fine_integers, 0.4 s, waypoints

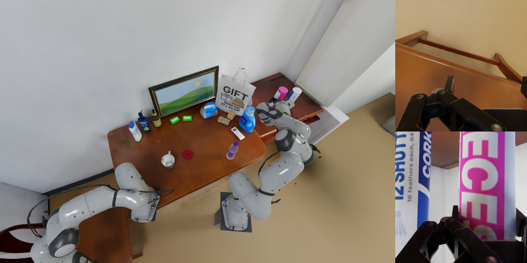R 787 -630 240, 88 -20 -42, 23 97 1, 66. L -524 602 -234, -4 6 -100, -67 74 7, 89. Camera -197 -36 1244, 52 2 -85, 7 -100 2
78709,-62985,23981,2419,19970,-1370,6618,-52435,60195,-23416,11248,-29183,-1066,8880

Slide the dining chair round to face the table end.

79212,-62936,24491,2312,19743,-1595,5489,-53103,61210,-27074,11182,-29333,-1380,8880
